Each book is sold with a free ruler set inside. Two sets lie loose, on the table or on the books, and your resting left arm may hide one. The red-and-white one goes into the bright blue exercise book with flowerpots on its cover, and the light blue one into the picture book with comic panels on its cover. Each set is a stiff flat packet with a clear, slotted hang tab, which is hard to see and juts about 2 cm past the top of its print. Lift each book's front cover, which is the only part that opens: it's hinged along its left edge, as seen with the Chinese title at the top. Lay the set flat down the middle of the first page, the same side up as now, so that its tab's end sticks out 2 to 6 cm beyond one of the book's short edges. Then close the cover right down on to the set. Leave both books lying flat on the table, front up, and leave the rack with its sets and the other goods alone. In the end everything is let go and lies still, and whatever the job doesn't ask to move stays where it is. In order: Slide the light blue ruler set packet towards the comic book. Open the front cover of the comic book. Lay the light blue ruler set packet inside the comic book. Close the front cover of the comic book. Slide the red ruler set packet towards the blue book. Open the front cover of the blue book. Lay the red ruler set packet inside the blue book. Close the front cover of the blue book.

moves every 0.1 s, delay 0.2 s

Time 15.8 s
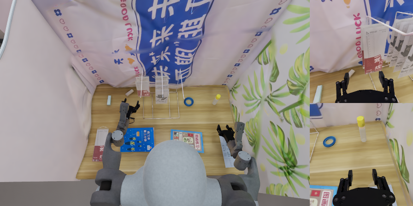C567 R601773325496556583600508499047e595726190 L462755363519527594598502480071e436746222

R519523472498504498500
R511515481
R510517481498502498500
R513519478499502497500
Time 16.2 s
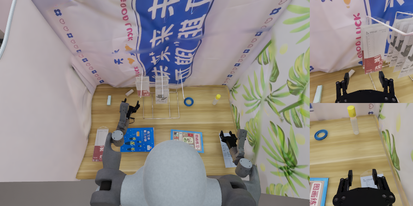C567 R607779317501556583600505495047e592722185 L462755363519527594598502480071e436746222

R514524474498502498500
R510517481
R507515486499502500500
R506515488
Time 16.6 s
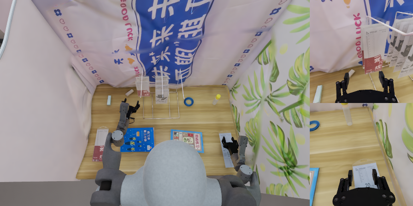C567 R611786309504557582600502493047e590719182 L462755363519527594598502480071e436746222

R505516488499501499500
R504512491
R502510493
R502508493
